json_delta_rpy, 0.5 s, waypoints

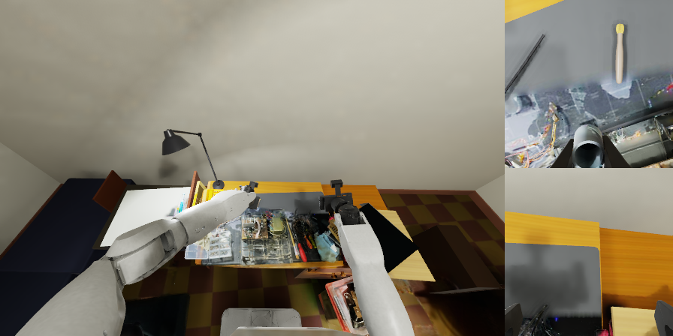R 590 -314 229, 77 -13 -63, 0 -98 19, 89. L 620 73 93, 29 -8 -95, -30 -95 -1, 18. Base. Camera 159 60 966, 63 0 -77, 1 -100 0

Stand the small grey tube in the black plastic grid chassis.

{"right": {"position": {"x": 0.1, "y": 0.0, "z": 0.1}}, "left": {"position": {"x": -67.8, "y": -41.5, "z": 32.8}, "rotation": {"roll": -0.6, "pitch": 1.5, "yaw": -2.8}, "grip": 0.05}}
